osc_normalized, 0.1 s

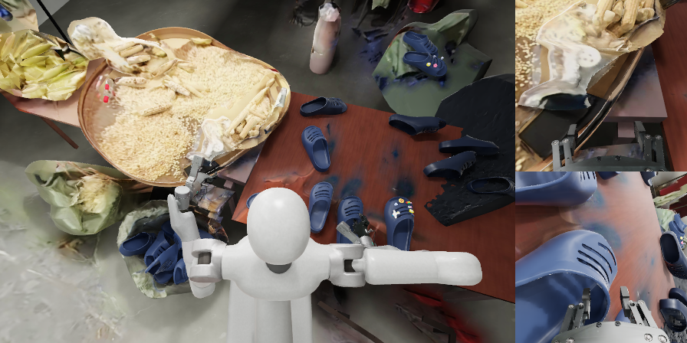R 275 -411 101, 86 -6 -50, 42 -44 79, 37. L 462 317 203, 78 -22 -58, -27 -96 0, 70. Camera -155 39 1390, 47 3 -88, 3 -100 -2

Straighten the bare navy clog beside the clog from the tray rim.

[0.012, 0.001, -0.002, 0.005, 0.000, 0.003, 1.00, 0.000, 0.000, 0.000, 0.000, 0.000, 0.000, -1.00]
